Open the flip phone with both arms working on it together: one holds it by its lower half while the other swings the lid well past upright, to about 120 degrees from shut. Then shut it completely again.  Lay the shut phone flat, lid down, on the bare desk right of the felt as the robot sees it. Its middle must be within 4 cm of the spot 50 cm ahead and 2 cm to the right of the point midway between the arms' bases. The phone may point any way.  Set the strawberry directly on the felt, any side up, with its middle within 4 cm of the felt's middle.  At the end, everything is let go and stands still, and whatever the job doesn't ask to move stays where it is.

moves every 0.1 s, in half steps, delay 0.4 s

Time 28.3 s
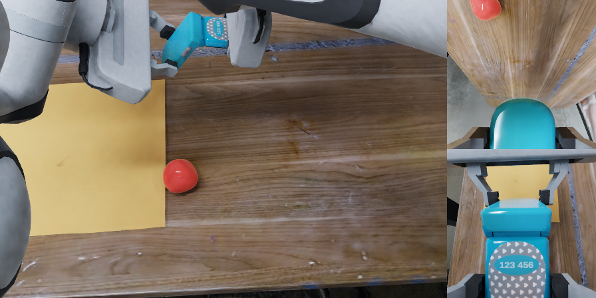C560 R503657386476597496494503600050e563569285 L483664384584555506492502600052e446571281

R493520505505502557500 L521514512510504461500
R491520507505502557500 L521514514510504461500
R489520507505502557500 L521514514510504461500
R489518509503502556500 L523512516510504461500
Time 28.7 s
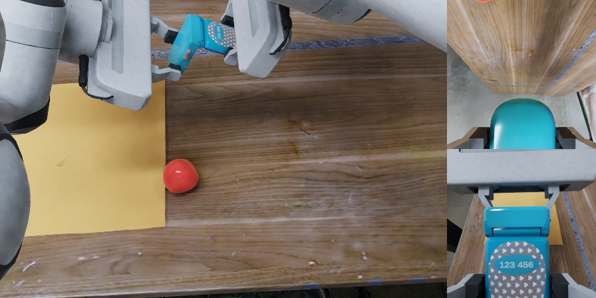C560 R501659385449586494495504600050e566569286 L484664383591542505493504600052e445572284

R489514509503502554500 L525510516510502461500
R489510511503502554500 L524508518511502463500
R491508511506502549500 L522506518511502465500
R491506511506502545500 L520506518513504467500
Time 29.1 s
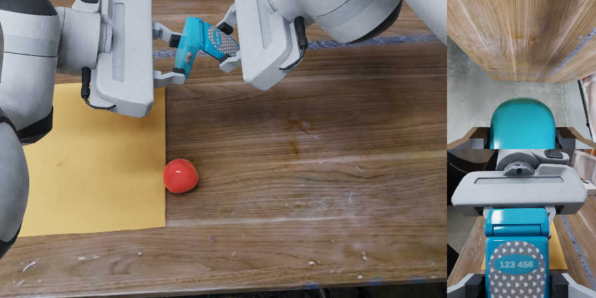C560 R499662384428569493494504600050e569570289 L486666383596529506493504600052e443575288

R491502509507502539500 L519504518513504469500
R491500509507502535500 L519502518513502471500
R493498509507502531500 L517500516512502475500
R493496509505502529500 L515498515512502477500
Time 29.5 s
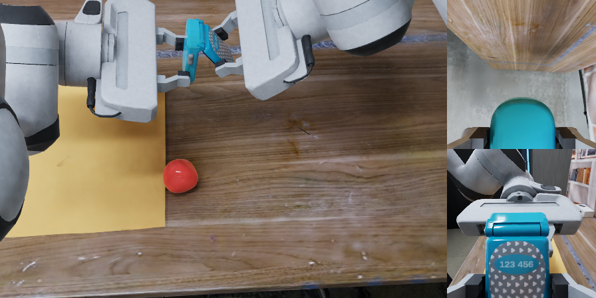C560 R497664384413549492494505600050e574574294 L488667383598517506493505600052e442578291

R495496512506502527500 L515498517512502479500
R495496512508500525500 L515498517514502479500
R495496512508500523500 L515498517514502479500
R495496512508502521500 L515498517514502479500
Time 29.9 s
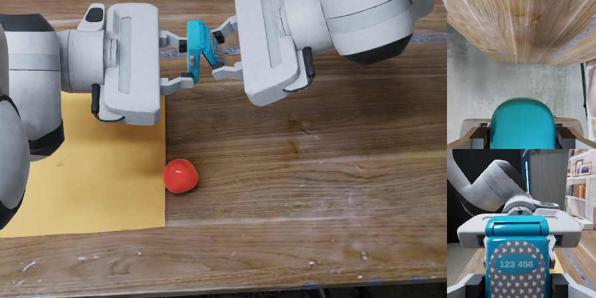C560 R496665384407537493494505600050e577576297 L489668383599509506493505600052e441580294

R495496510506502521500 L513498515514502479500
R495494510506502519500 L513498515514502479500
R497494510507502517500 L513498515514502481500
R499494510507502513500 L513498515514502483500
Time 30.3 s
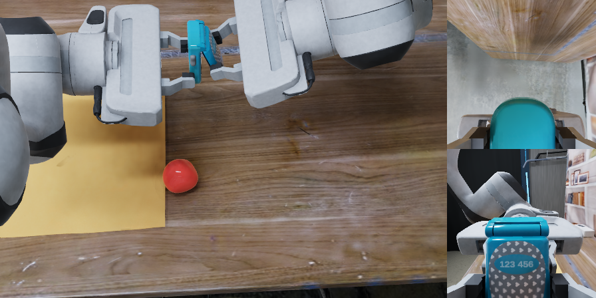C560 R496665384405530493494505600050e578578299 L489668383600506506493506600052e441581295

R499496508507502511500 L511498515513502487500
R499496506505502510500 L507498511511502493500
R498498504503502510500 L503500508508502497500
R498498502501500508500 L499500506
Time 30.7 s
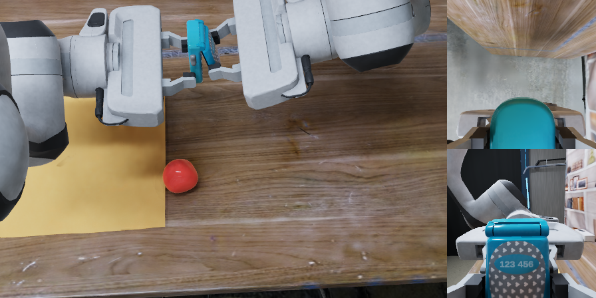C560 R495665384403525493494505600050e579579300 L490668384600501507493505600052e440582296

hold
hold
R498498496
R500500496
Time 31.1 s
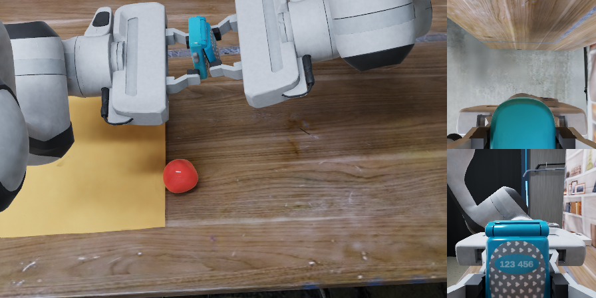C560 R495664386403523494495501600050e580580301 L491667385600495505495502600052e439584299

R501500494
R501500494
R501500494
R501500494 L502502498500500496500
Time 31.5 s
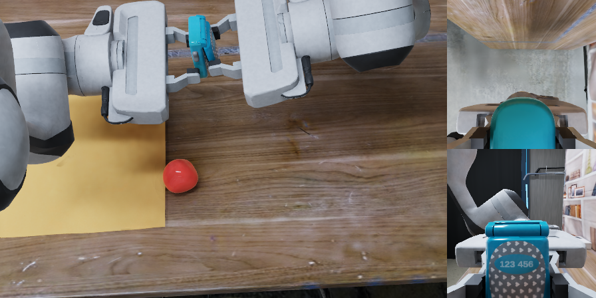C560 R495664386402520494494501600050e582581302 L491667385600495505495501600052e439585299

R498500496498500502500 L506502499501500488500
R498500496 L510502499502500480500
R498500496498500504500 L514504501502498474500
L512506501502498480500
L508506503501500488500
L506504503
L504502504
L504500504
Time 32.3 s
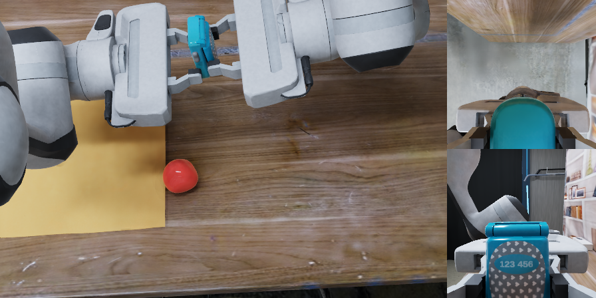C560 R495664385402519494494501600050e582581302 L492667385599487505495501600052e438586301

L504500504
L504502502
L502502502
L502502502
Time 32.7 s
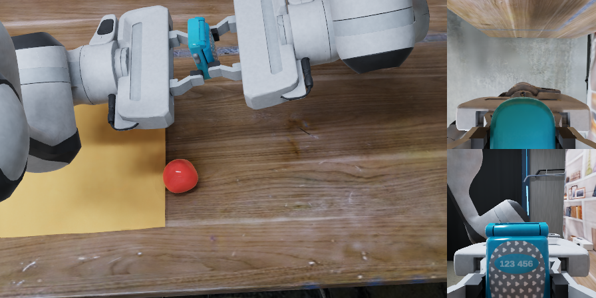C560 R495664385402518494494501600050e582581302 L492668385598483505495501600052e437588302

L502502502
L502502502
L502502502
L502502502
R500500498500500500529 L502502502
R500500498500500500529 L502502502
R502502502500502498521 L502504500
R509500515503506494500 L503506494
R527496516503504494500 L499506492
R543492516502504496500 L493504493
R569486516502504496500 L487506491495498514500
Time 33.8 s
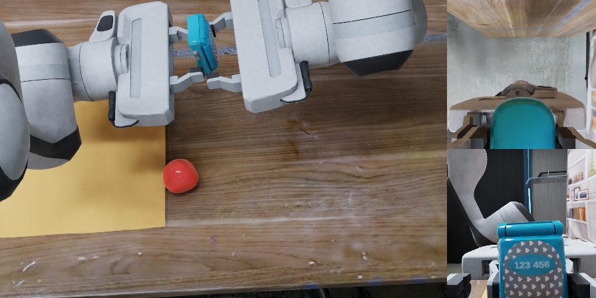C560 R494664383402516492492503600079e582581302 L492667386598483505495498600052e437589303

R589482514 L483508488496498526500
R588482508 L483506486495500530500
R594484502503498492500 L486500477495504534500
R597484499503496492500 L491496471494506540500
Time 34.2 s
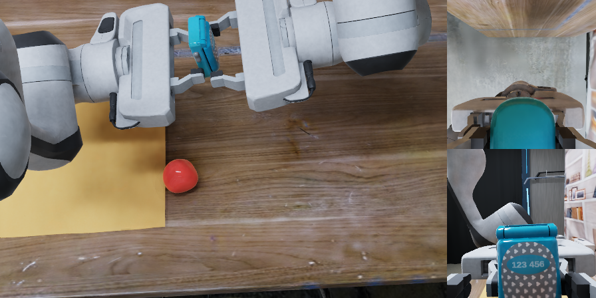C560 R496664385402516494494503600077e583581302 L492668386598483505495499600052e437589303

R601482497501494492500 L493496465492506543500
R575488497501496492500 L495492465491504533500
R577488497501496492500 L498494460491504535500
R581488497501496490500 L496500453490504539500
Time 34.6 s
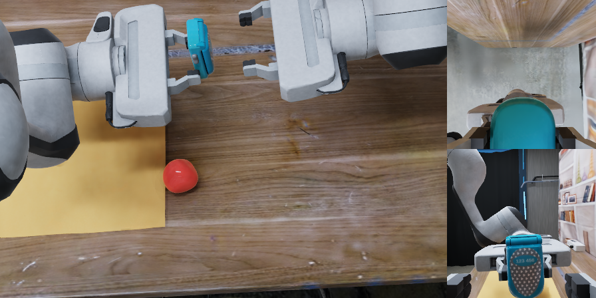C560 R508661387401515496496502600077e586580299 L491672388599493507492498600052e438588302

R583486497501494490500 L496504453488502541500
R594484500501496492500 L498506450490502547500
R600480505501496492500 L499510446489502553500
R590482506501496492500 L501514442489502557500
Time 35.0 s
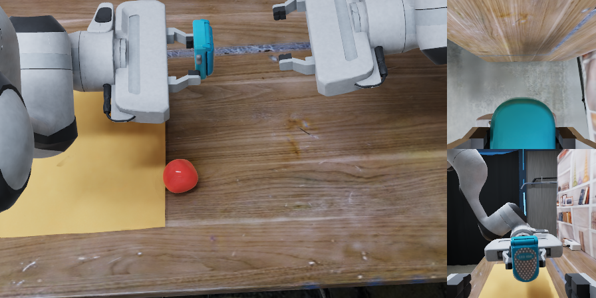C560 R520659388401515496496502600077e589578296 L491673388599508507493497600052e440585299

R578484509501496492500 L503516442489500559500
R549490508501496492500 L503518440489500559500
R528494506501494492500 L503522440491500561500
R514496505501494492500 L503524440491500559500
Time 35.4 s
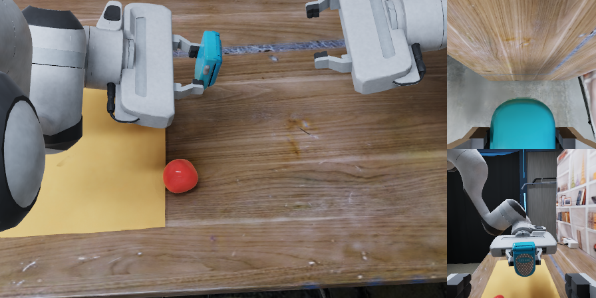C560 R532657387401515496496502600077e591577294 L492677387596529506494498600052e444581296

R510498505501494492500 L501528442491498559500
R510498505503494492500 L501530444493498560500
R510498505503494492500 L499532444493498560500
R507498507501496494500 L499534448493498560500
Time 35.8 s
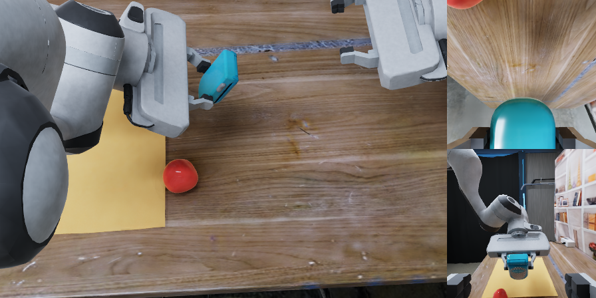C560 R539656387401515496497502600077e593577293 L495683383584554504495500600052e449577291

R506498505 L496534449493498558500
L496536453495498558500
L494540457497496558500
L493546463497496558500
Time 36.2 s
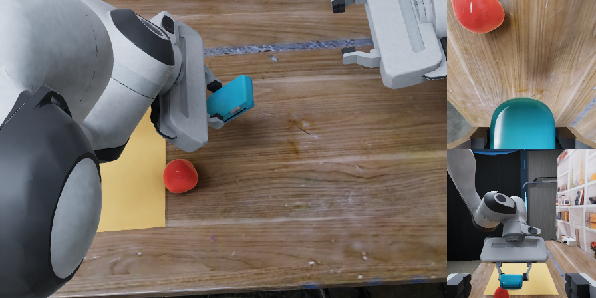C560 R540656388402517495495502600077e593577293 L499691379565576502495501600052e455576289

L493554467497496558500
L492560475497496558500
L490564479499496558500
L489564487499496552500
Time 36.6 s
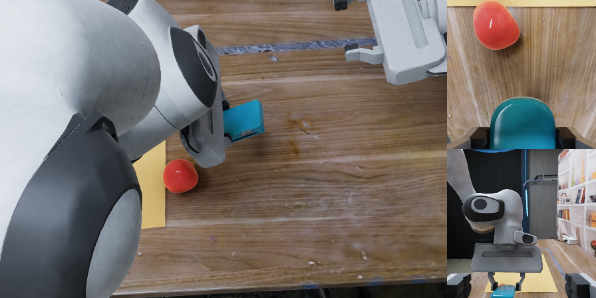C560 R540655388402518494494502600077e593577293 L501697375545589500495503600052e461576287

L488556497500498542500
L488548505503498534500
L485532511504498526500
L485524513504496518500
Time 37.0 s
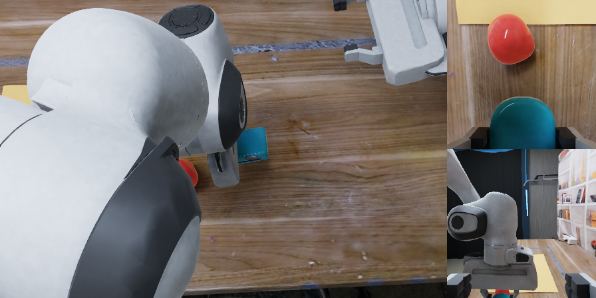C560 R540655388402519494494502600077e593577293 L503707369516599496495505600052e470580288

L485514511503496512500
L485510509503496508500
L485508509503496508500
L485506509505496507500
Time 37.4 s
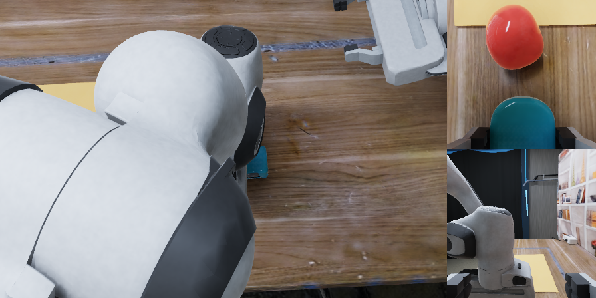C560 R540655388402519494494502600077e593577293 L503715368502600495495505600052e478584289

L487506509505496507500
L487506507505496507500
L489504507503496506500
L491500507504496504500
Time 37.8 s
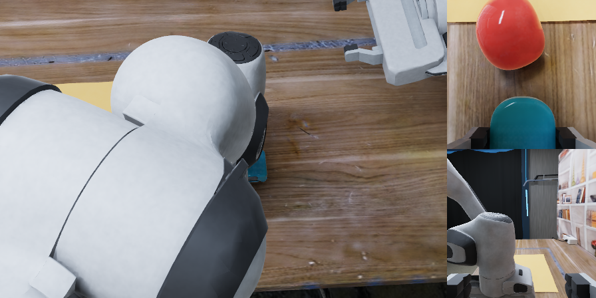C560 R540655388402519494494502600077e593577293 L503720368499600495495505600052e480587291

L491498505504496504500
L490498505504496504500
L490498505504496504500
L490498505504496504500
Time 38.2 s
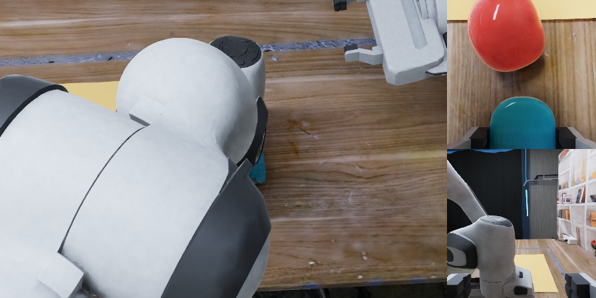C560 R540655388402519494494502600077e593577293 L502721369498600495495505600052e480588292

L490498505504496504500
L490498503504496504500
L490498503
L492498501
L494498497
L498498496
L500498496
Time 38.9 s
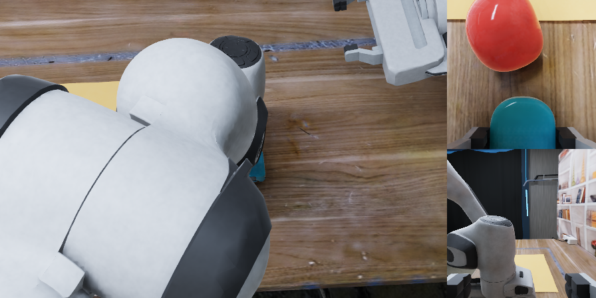C560 R540655388402519494494502600077e593577293 L502721369498600496493504600052e480588292

L501498494
L501498494
L500498496
L500498496
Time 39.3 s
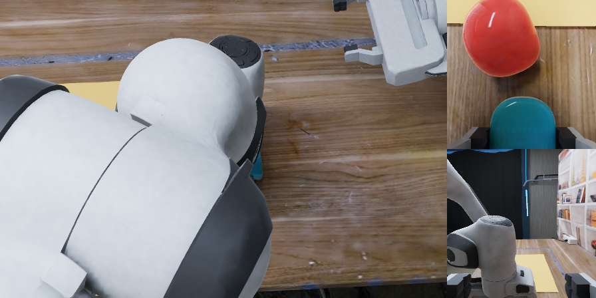C560 R540655388402518494494502600077e593577293 L501721370497600497492503600052e481589292

L500498496
L500498496
L500498496
L500498496500500500520
L500496496500500500520
L500496496500500500515
L500494500
L498468502
